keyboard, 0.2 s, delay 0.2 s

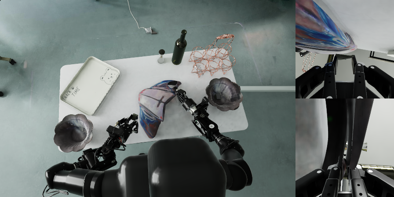R 166 1101 420, -53 20 83, -7 -98 19, 10. L -94 1068 229, 43 43 80, -90 24 35, 33. Camera 1166, -1 95 31, 100 1 0

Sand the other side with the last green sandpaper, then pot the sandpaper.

R> r1 x10 L> a22 f6 s5 q2 j3 x33
